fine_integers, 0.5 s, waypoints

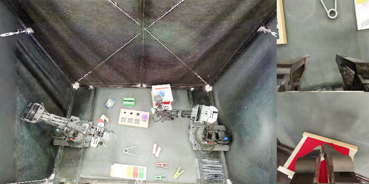R 220 -177 53, 52 -24 -82, -10 93 -34, 3. L -50 240 150, -6 -33 -94, -98 21 -1, 53. Camera -231 -4 1239, 44 2 -90, 3 -100 -1
22022,-17674,5302,-2602,25668,-4211,265,-4951,23955,14997,18005,-22227,3213,5295

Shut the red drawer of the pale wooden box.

21990,-17587,5862,-2671,25583,-4218,248,-4918,23928,15061,17958,-22150,3263,5300
